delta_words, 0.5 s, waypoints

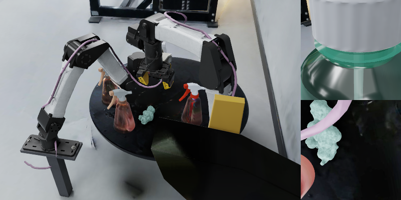R 21 640 865, 8 99 11, 92 -3 -38, 69. L 53 715 1126, 62 9 78, 78 1 -63, 61. Camera 838, 0 64 77, 100 0 0

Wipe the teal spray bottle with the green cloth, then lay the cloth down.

R right 6 up 16 tipaway 2 tipleft 1 open 1 L left 6 down 34 near 3 ccw 1 close 5
